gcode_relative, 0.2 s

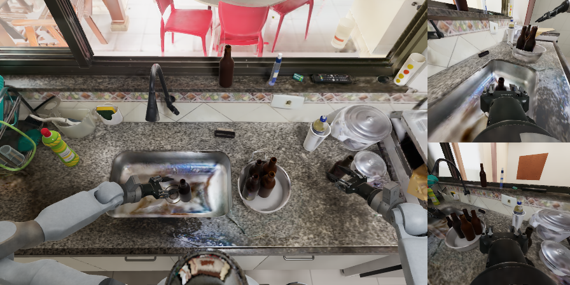R 448 -479 221, 79 41 -46, 47 -89 0, 55. L 465 147 47, 40 -72 -57, -87 -49 0, 55. Camera 0 -4 1151, 52 -2 -85, -1 -100 1

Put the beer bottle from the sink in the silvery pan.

T1 G91 G1 X3.3 Y-27.4 Z-3.4 A-0.2 B0.5 C-1.0 S55.1
T2 G91 G1 X0.0 Y0.0 Z0.0 A0.0 B0.0 C0.0 S55.3
